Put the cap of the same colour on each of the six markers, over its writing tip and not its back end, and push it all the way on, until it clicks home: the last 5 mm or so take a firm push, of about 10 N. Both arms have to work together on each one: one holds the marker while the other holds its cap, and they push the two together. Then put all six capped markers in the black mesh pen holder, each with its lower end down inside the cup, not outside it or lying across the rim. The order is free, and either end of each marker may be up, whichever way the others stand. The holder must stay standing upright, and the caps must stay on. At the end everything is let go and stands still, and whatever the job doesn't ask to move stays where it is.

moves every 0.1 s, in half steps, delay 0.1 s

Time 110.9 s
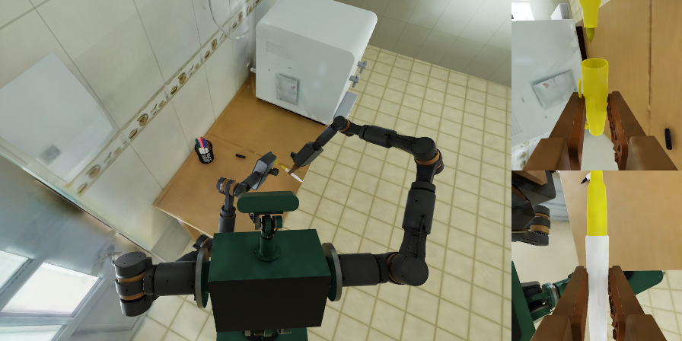C560 R543746387440570461548570552010e636668363 L526746403546549574467587464012e469774310

R500502498 L504500494
L508500490
L511500488
L510500490
L510500490
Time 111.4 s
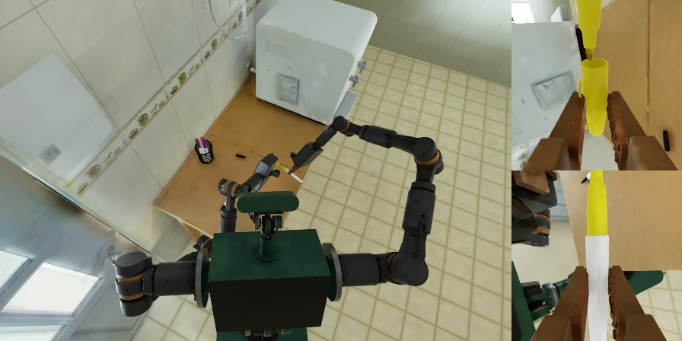C560 R543746386440570461548571552010e636668363 L528746401546549574467587464012e470774309

L508500492
L508500492
L508498492
L506500494
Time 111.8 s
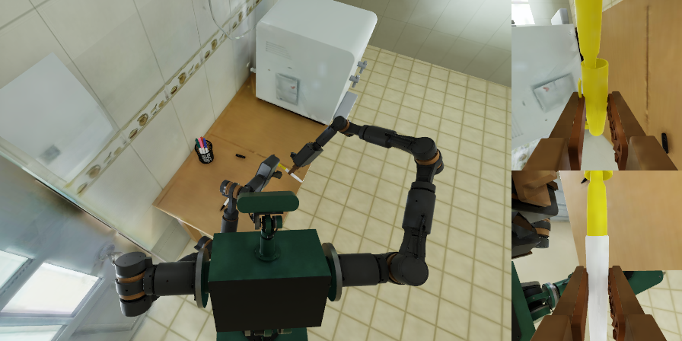C560 R543746386440570461548571552010e636668363 L529746400546549574467587464012e471774308

R496500502 L504500496
R496500504 L504500496
R496500504 L506500494
R494500504 L506498494
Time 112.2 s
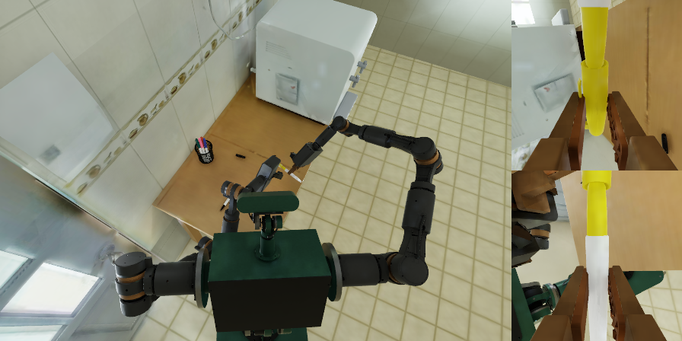C560 R542747387440570461548571552010e636668364 L530746399546548575467587464012e471774307

R494500504 L504498496
R496500504 L504500496
R496500502 L504500496
R496500502 L504500496
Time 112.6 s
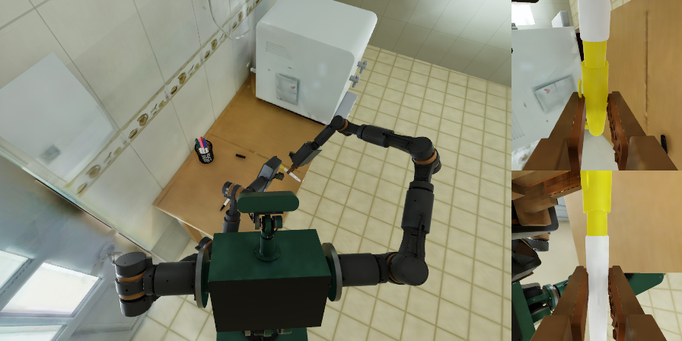C560 R541747387440570460548571552010e635669364 L531746398546549574466587464012e472774307

R496500504 L504500496
R496500504 L502500496
R496500502 L504498496
R496500502 L504498496
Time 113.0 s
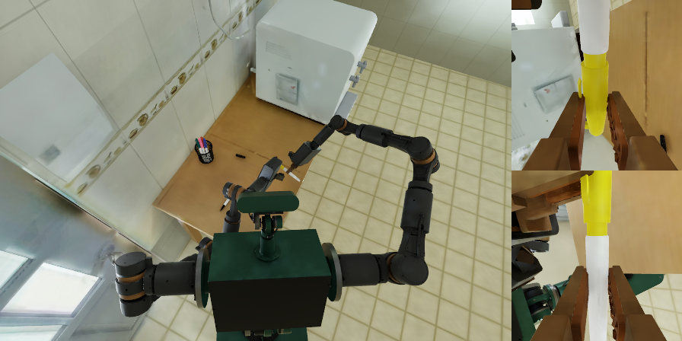C560 R541747388441570460548571552010e634669364 L531746398545549575466587464012e472774306

R496500504 L504498496
R496498504 L506500496
R496498502 L504500498
hold
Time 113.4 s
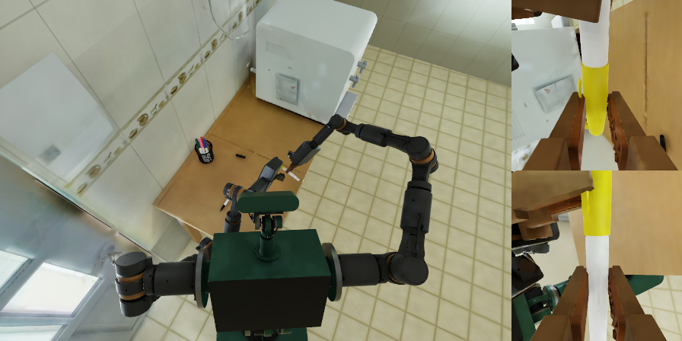C560 R540747388441570460548571552010e633669365 L532746397545549575466587464012e472774306

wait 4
L502498498
hold
hold
R500500500500500502514
R500500500500500502514
R498500502500500500509 L504498496
R500500500
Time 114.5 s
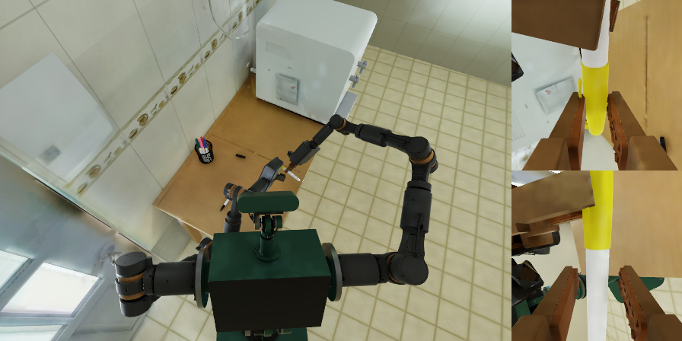C560 R539747389440569460548571552023e633669365 L533746397546548575467587464012e472774306

hold
hold
R521476515
R543452528
R548444534
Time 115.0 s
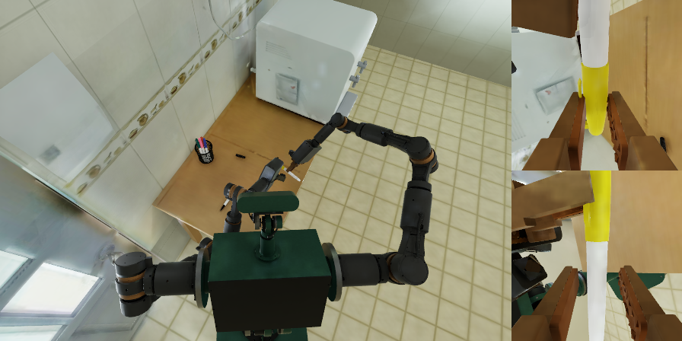C560 R542744390440569459547572551023e634669365 L533746397546548574467587464012e473774306

R547444532
R525470519529468519500
R506494506558434539500
R500498502562428543500
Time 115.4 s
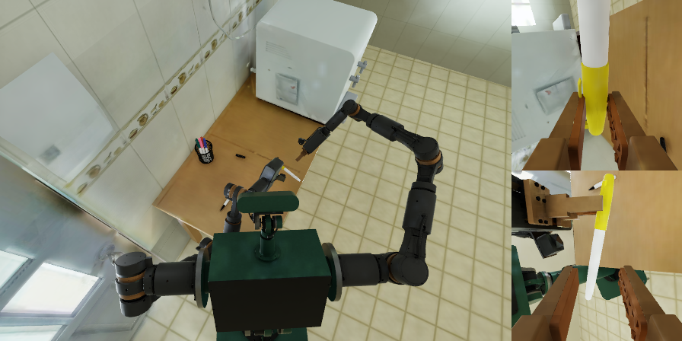C560 R550734396440569461529565570023e637667363 L533746397546548574467587464012e473774306

R498498500562428541500
R500498500535460524500
R500498500506492506500
hold
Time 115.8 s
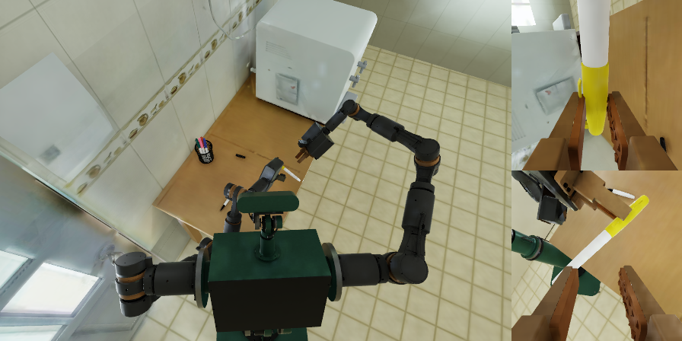C560 R550734396440569460485539591023e640671364 L533746397546548574467587464012e472774306

hold
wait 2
L490510510504498510490e491502514
L462536534512494539490e464510542
L417560572525488571490e428514581
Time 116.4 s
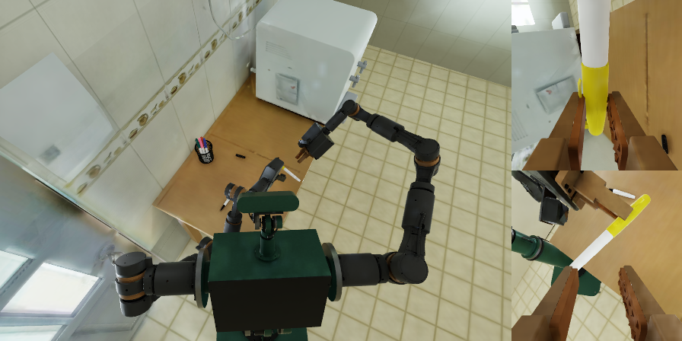C560 R550734396440569460484539591023e640671364 L533746397545548575465587465012e472774306

L359560609534480596490e397510609
L295536637537466612490e372494626
L243490648541452616490e356472631
L230442631539448608490e354456615
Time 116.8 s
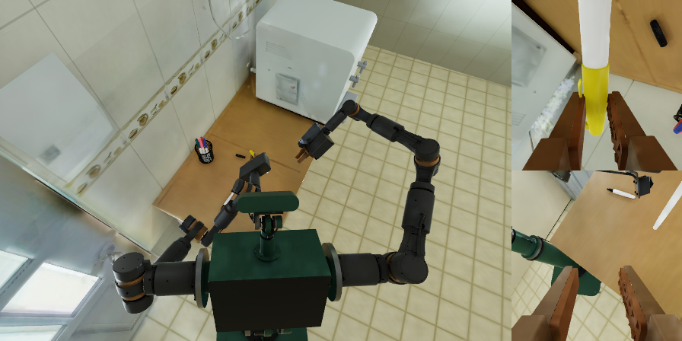C560 R550734396440569460484539591023e640671364 L497758422488541591417546468012e448774330

L243408600534446592490e367444594
L287400564527452569490e393446569
L370434532516470539490e434464537
L451470512507488514490e475486513
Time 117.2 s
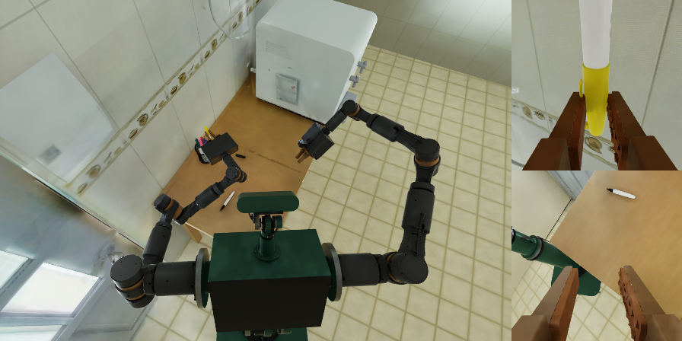C560 R550734396440569460484539591023e640671364 L447742441442498581419503442012e423765348

L492494502
hold
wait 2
L504536502e502512490
L508614504e513536471
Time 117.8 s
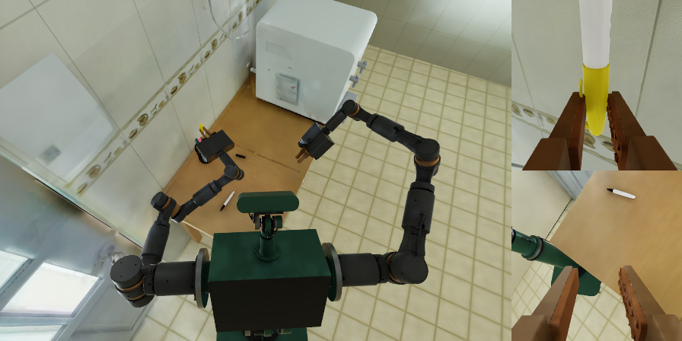C560 R550734396440569460484539591023e640671364 L444741442439494579421501439012e421764349

L512670501e520554455
L508644492e518544461
L504562492e509518482
L502512498
